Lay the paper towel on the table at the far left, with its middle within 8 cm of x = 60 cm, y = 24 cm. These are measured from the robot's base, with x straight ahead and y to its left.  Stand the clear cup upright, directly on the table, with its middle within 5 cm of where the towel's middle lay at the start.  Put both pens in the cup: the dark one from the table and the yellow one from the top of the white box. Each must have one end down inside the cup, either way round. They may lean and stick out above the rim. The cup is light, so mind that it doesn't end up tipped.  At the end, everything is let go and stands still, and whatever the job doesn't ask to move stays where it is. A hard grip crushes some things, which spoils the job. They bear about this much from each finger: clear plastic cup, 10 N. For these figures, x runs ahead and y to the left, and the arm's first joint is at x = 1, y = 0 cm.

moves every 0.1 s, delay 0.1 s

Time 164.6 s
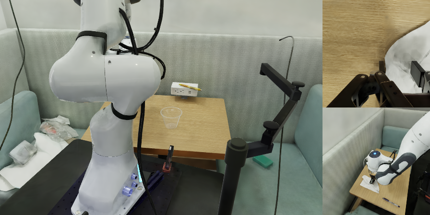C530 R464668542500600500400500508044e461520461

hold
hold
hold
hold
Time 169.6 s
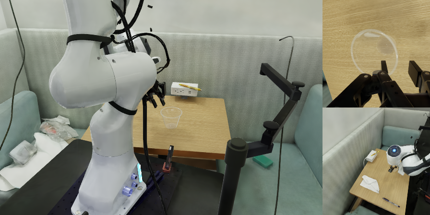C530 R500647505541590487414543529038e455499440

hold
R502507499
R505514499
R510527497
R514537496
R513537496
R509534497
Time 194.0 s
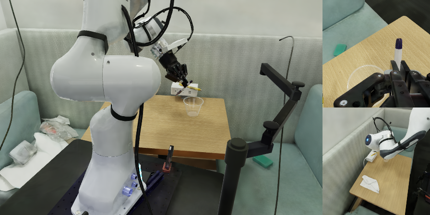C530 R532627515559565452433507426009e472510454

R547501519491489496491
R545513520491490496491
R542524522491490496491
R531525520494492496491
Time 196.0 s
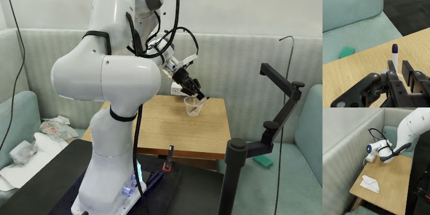C530 R550645519568556453445497416022e476527465

R504509509502500498500
R504509507
R503507505
R503503503
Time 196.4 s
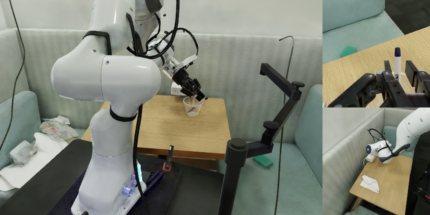C530 R550647520569556454445499416028e476529466

R501500502
R500498501
R499497500
R498498499
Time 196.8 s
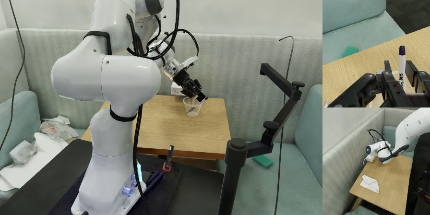C530 R551648521569556454445500416028e476531467

R498498498
R498498498
R498498498
R498499497
R499499497
R499499497
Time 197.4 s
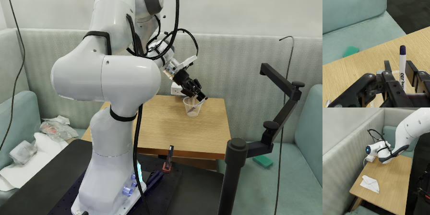C530 R551647522570556455445500416028e476531467

R499499497
R499499497
R499499497
R499499498
R499498499
R499498500
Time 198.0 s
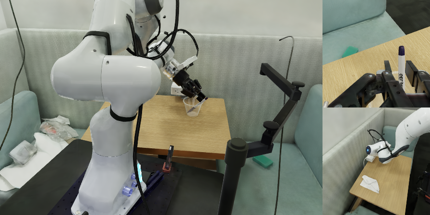C530 R551648521570555454445500416028e476530467

R499498500
hold
hold
hold
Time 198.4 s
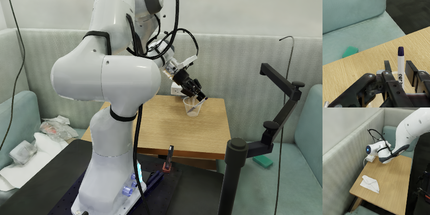C530 R551647521569556454445500416028e476530466

hold
R496491502502500503500
R493480504503500506500
R486468517507500511510
R479459528510499516510
R477469538511499517508
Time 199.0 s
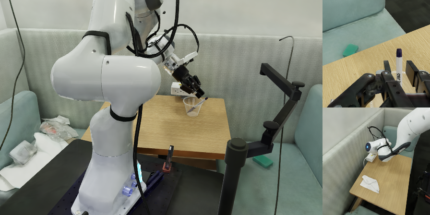C530 R549642523566560456444500417034e476526464

R478482542510499517500
R482497543509499515500
R485508547508499514500
R487513551507499513500
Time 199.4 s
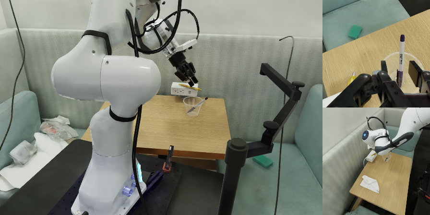C530 R540633535555576464445500417038e478520461

R488514553507499512500
R489516556507499512500
R489517556507499511500
R491518554506500510500
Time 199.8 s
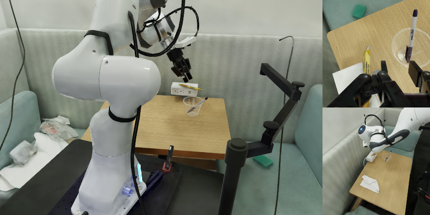C530 R535634547547583470445500416038e480524463

R496516540504500507500
R499522531503500508500
R500526523504500509500
R501528519504500510500
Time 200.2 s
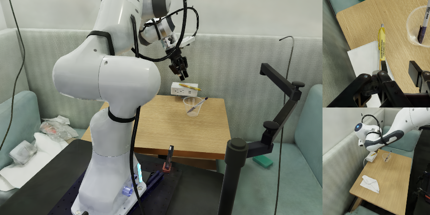C530 R532637557540588475445501416038e482531466

R503527518505500510500
R504521516504500508500
R504519513503500505500
R504518511502499503500
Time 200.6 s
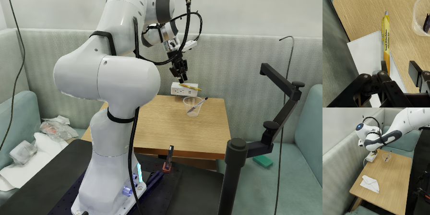C530 R532643559533592477445499417038e485534467

R503518510
R503519509
R504519509
R504519509
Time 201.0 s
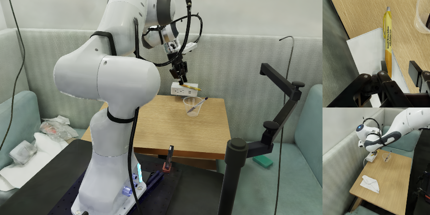C530 R531646560532592478445499416038e485536467

R505516509
R505513508
R505510508
R505508508
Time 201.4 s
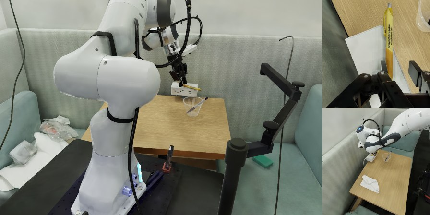C530 R531647560532592478445499416038e485537468

R505508508
R505508508
R505508507
R504507505
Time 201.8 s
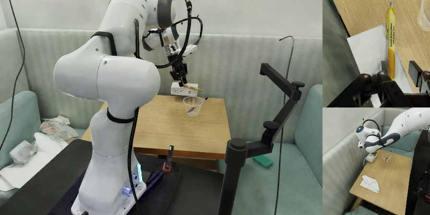C530 R532648561532592479445499416038e486538468

R502504503
R500501502
R499499501
R498498500
